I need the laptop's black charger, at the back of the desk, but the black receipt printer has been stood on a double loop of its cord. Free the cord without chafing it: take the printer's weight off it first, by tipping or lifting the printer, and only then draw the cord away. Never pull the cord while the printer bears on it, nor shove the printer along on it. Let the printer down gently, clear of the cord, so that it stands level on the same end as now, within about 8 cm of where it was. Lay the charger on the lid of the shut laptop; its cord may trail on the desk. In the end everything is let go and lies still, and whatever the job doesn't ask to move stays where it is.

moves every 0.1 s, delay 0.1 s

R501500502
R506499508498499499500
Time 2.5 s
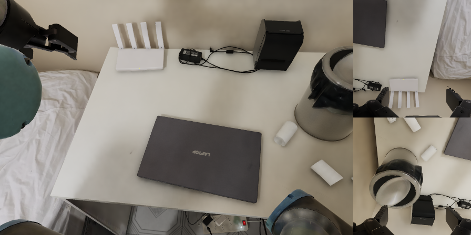C555 R600586343500588548400500501088 L433586349500588548400498504088

R512499519496499498500
R518499531494498497500
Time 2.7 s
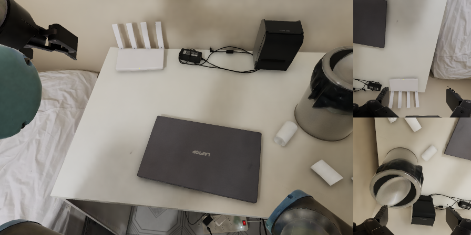C555 R602586345501589546400501500088 L433586349500588548400498504088

R521502544494498496500
R522506557493498495500
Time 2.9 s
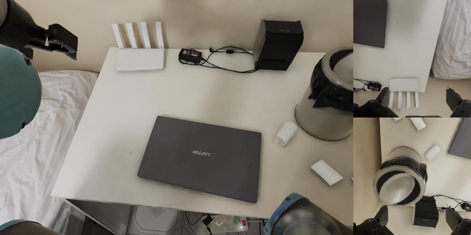C555 R606586352502591542400503499088 L433586349500588548400498504088

R519512571492498493500
R513520583492497491500
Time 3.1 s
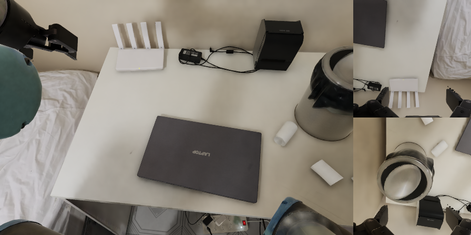C555 R609588364505592538400507497088 L433586349500588548400498504088

R504529593493497490500
R493538600494497490500
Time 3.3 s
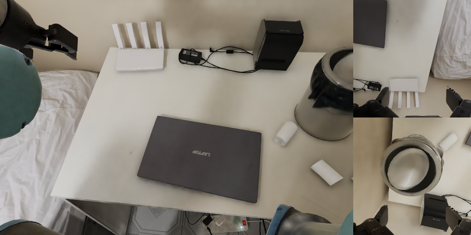C555 R611593381511594534401513494088 L433586349500588548400498504088

R480547604495497489500
R467555603496497488500
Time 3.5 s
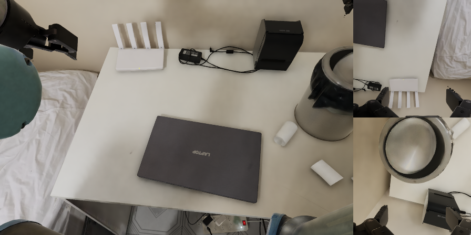C555 R608601400516594531402519492088 L433586349500588548400498504088

R456561597498497488500
R447564588499497489500
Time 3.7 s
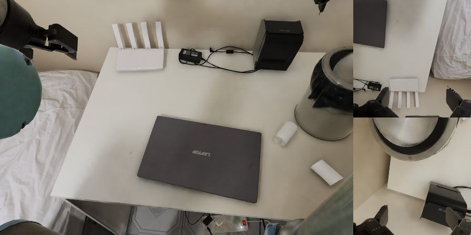C555 R601612418523593529404527490087 L433586349500588548400498504088

R443564575500497490500
R443560562500497491500
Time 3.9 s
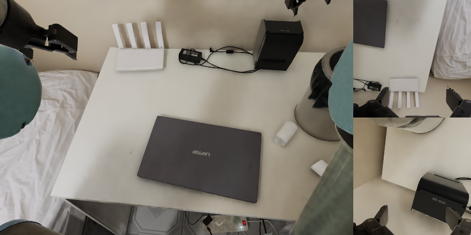C555 R590623432528591530406533488087 L433586349500588548400498504088

R450552547501498492500
R460541534501498494500
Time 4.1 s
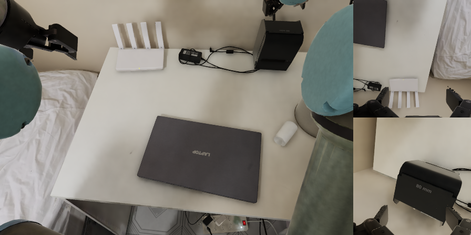C555 R581633442533589531409538486087 L433586349500588548400498504088

R474526519501499496500
R488511509
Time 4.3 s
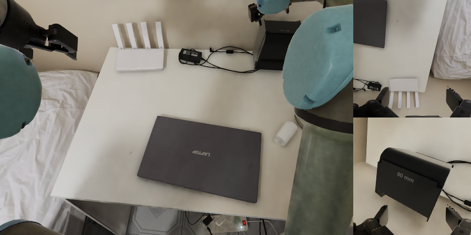C555 R575639446535588531410541486087 L433586349500588548400498504088

R497503502
hold
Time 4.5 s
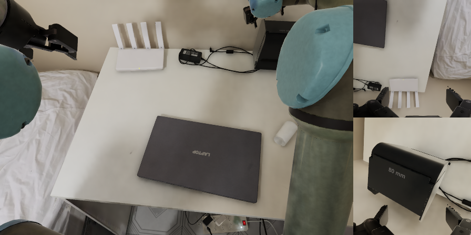C555 R574640446536588532410541486087 L433586349500588548400498504088

hold
hold
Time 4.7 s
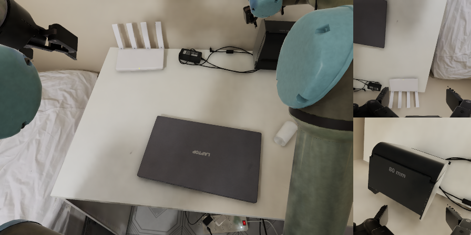C555 R574640446536588532410541486087 L433586349500588548400498504088

R503505502
R505508503500501501500
R508511504
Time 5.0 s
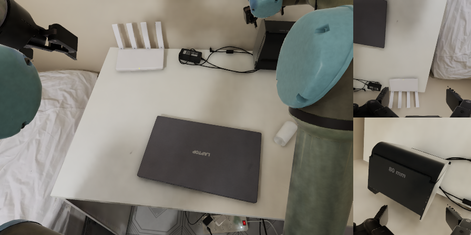C555 R575641447536588532410541486087 L433586349500588548400498504088

R508511504
R508512505
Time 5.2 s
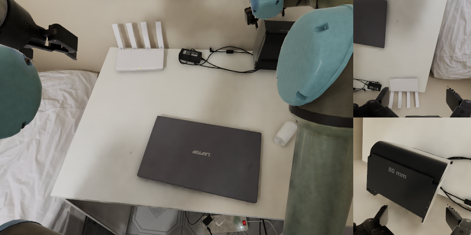C555 R576643448535588532410541487087 L433586349500588548400498504088

R507511504
R505508503
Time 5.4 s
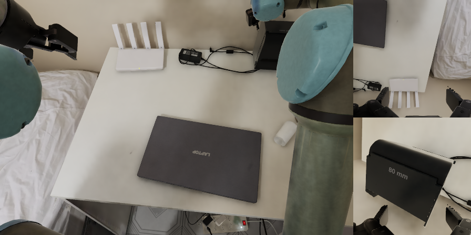C555 R578645448535588531410541487087 L433586349500588548400498504088

R506506502500501500500
R506505502
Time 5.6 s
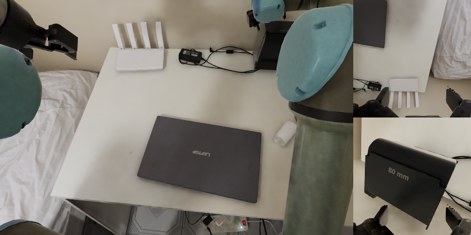C555 R578646449535588531410541487087 L433586349500588548400498504088

R506503502
R505499501
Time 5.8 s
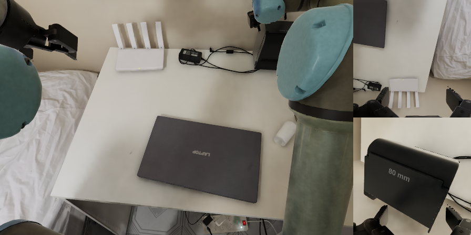C555 R580647449535588531410541488087 L433586349500588548400498504088

R506496501
R507494500
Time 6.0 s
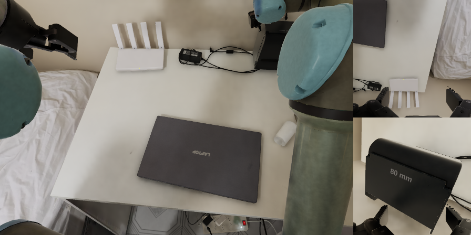C555 R580647449535588531410541487087 L433587349500588548400498504088

R507492500
R506492499
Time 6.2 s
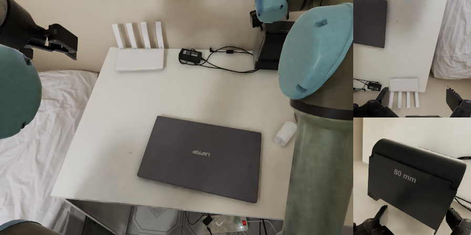C555 R582646449535588531410541487087 L433587349500588548400498504088

R507492499
R508492499
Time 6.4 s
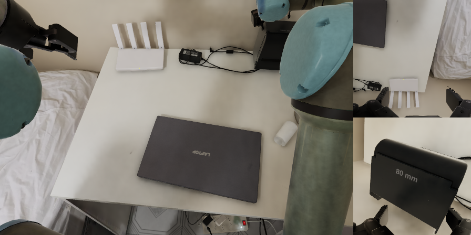C555 R582645449535588531409541487087 L433587349500588548400498504088

R508492499
R508492500
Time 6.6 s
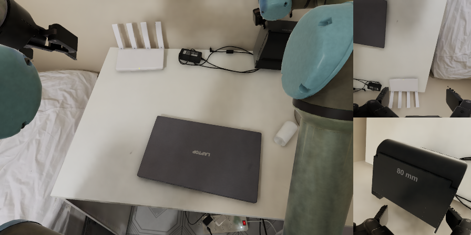C555 R584644449535588531409541487087 L433587349500588548400498504088

R508491499
R505493500
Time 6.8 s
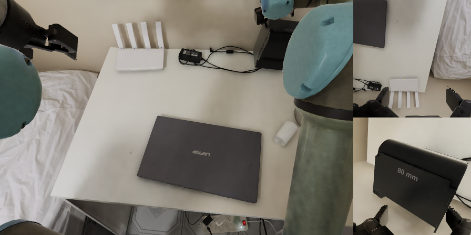C555 R585643449535588531409541487087 L433587349500588548400498504088

R503495500
R501497500
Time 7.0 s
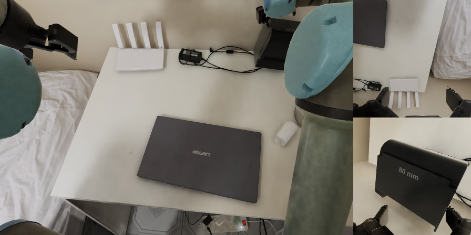C555 R585642448535588531409541487087 L433587349500588548400498504088

R501498500
R501498500
R501498500
R501498500
hold
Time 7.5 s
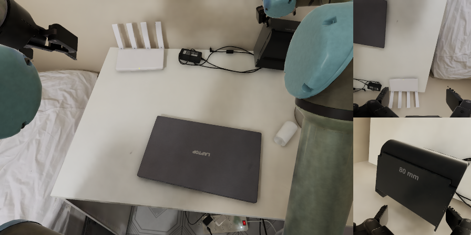C555 R586642448535588531409541487087 L433587349500588548400498504088

hold
hold
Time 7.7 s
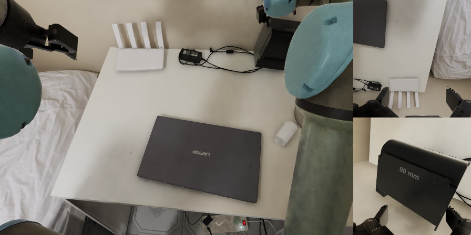C555 R586642448535588531409541488087 L433587349500588548400498504088

hold
L501500503
L506499511499497498500
L512498524498494496500
L520498537497491494500
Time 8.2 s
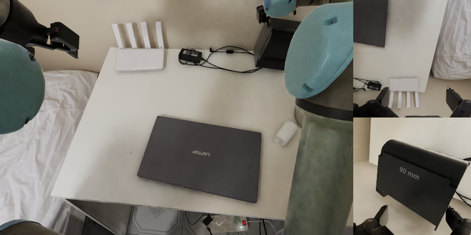C555 R586642448535588531409541488087 L435586352501588547400501500088

L526501549497488492500
L533505560496485491500
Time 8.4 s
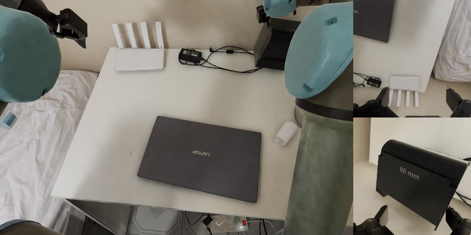C555 R586642448535588531409541488087 L439586360501589546400505494088

L538511570495483490500
L544518578495482489500
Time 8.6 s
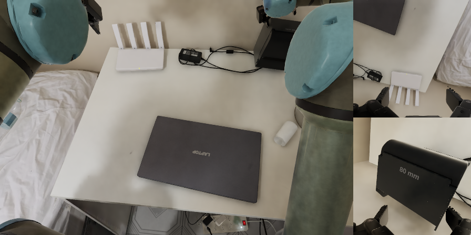C555 R586642448535588531409541488087 L446588372502590543402511483088

L547528584494480488500
L551539587494478488500
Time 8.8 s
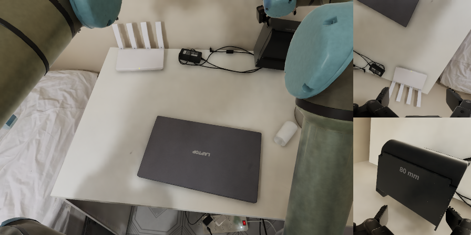C555 R586642448535588531410541488087 L454592387504591541406517471088

L553550589493477489500
L555561588493477489500
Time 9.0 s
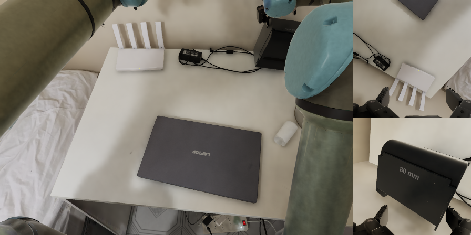C555 R586642448535588531410541488087 L463601403505593537413522456088

L554571584492477489500
L552580578492477490500
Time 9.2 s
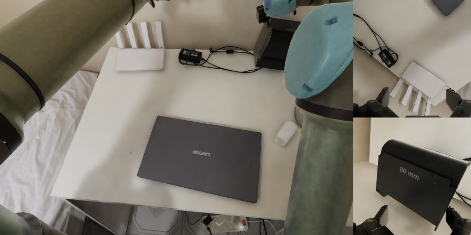C555 R586642448535588531410541488087 L473613419506594534422526443088

L549585570492477491500
L546588562493478492500
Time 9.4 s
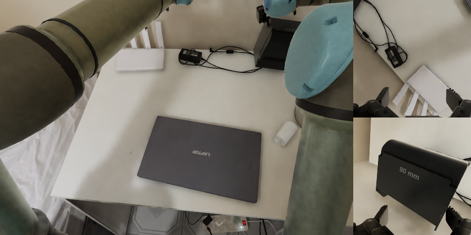C555 R586642448535588531410541488087 L482628432507595530433527431088

L541587553494480492500
L536584543494482494500
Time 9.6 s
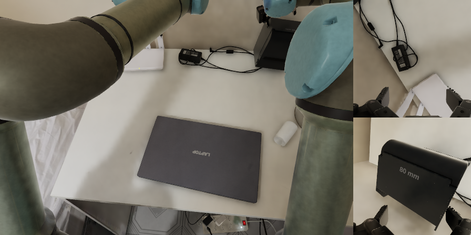C555 R586642448535588531410541488087 L489644442508596527444527422088

L529576534494485495500
L524564525495487496500
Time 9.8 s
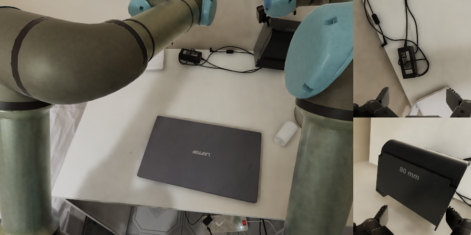C555 R586642448535588531410541488087 L495658449509597524453525415088

L517549517497491497500
L511531510498494498500
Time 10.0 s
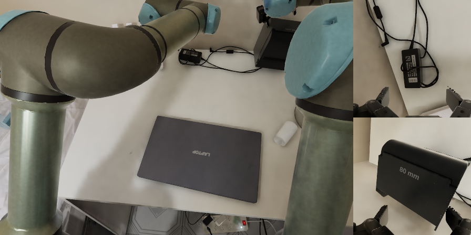C555 R586642448535588531410541488087 L498668453509597522460524412088

L505514504
L502504501
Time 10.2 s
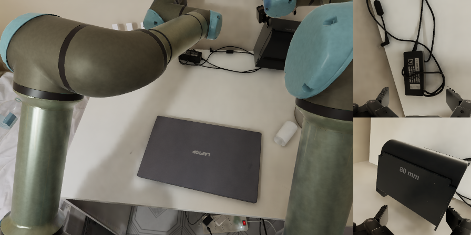C555 R586642448535588531410541488087 L499671454510597522462524411088

hold
hold
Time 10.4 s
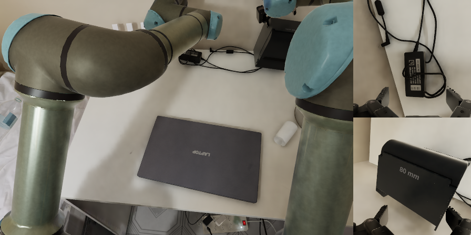C555 R586642448535588531410541488087 L499671454510597522462524411088

hold
L501504503500499500478
L502507506499499501478
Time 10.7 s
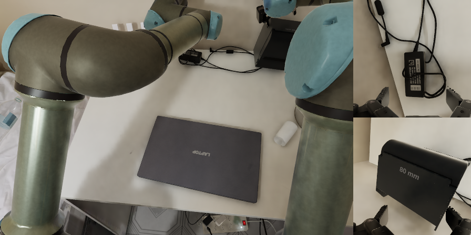C555 R586642448535588531410541488087 L499672454510597522462524411088

L503510508499498501478
L504510508498498501493
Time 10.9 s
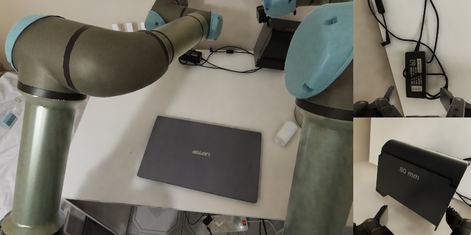C555 R586642448535588531410541488087 L500673455509597521463523410066

L503511507
L503510507498499501500
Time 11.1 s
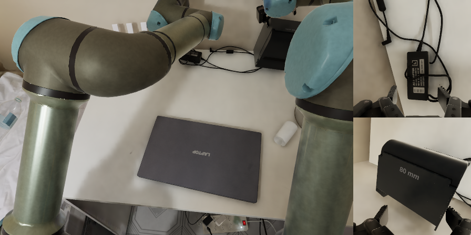C555 R586642448535588531410541488087 L501675457508598520464522409066

L502512504
L501512504
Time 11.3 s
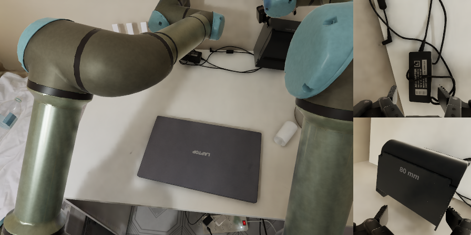C555 R586642448535588531410541488087 L501677458507598519464521409066

L501513501
L500513501
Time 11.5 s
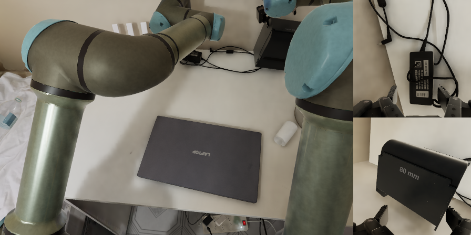C555 R586642448535588531410541488087 L501680458507598519464520409066

L500511500
L500512500
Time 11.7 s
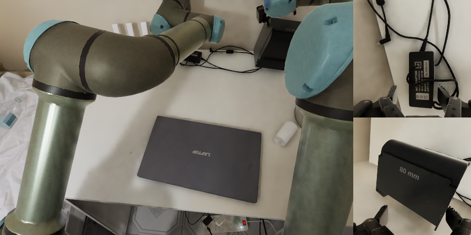C555 R586642448535588531410541488087 L501681458507598519464521409066

L500511500
L500510500
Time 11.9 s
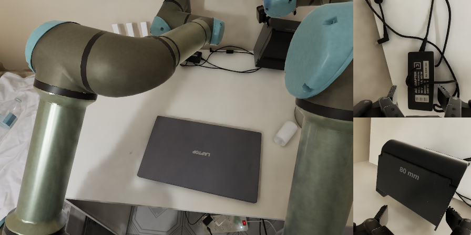C555 R586642448535588531410541488087 L501683458507598519464521409066

L499506498500500500485
L498504496500500500485
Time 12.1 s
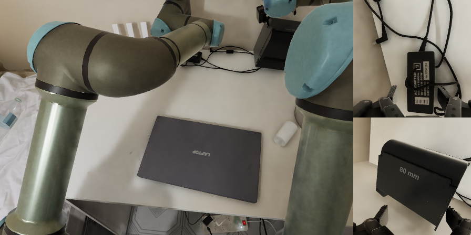C555 R586642448535588531410541488087 L501685458507598519464521409066

L499501497500500500460
L500497499501500500460
